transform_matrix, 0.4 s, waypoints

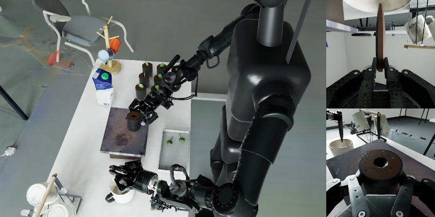R 461 1 128, 57 76 -31, 80 -60 1, 63. L 473 275 182, 91 -34 -23, 35 94 0, 17. Camera 240 753 1057, 8 -67 -73, -99 -12 0
right matrix: 0.182 0.804 0.567 0.461 0.256 -0.595 0.762 0.001 0.950 0.006 -0.314 0.128; gripper: 0.063
left matrix: -0.215 0.348 0.912 0.473 0.079 0.937 -0.339 0.275 -0.973 -0.001 -0.229 0.182; gripper: 0.017

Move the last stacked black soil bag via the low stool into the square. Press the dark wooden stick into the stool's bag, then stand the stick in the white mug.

right gripper: 0.053
left matrix: -0.222 0.351 0.910 0.478 0.080 0.936 -0.341 0.270 -0.972 -0.003 -0.236 0.121; gripper: 0.003
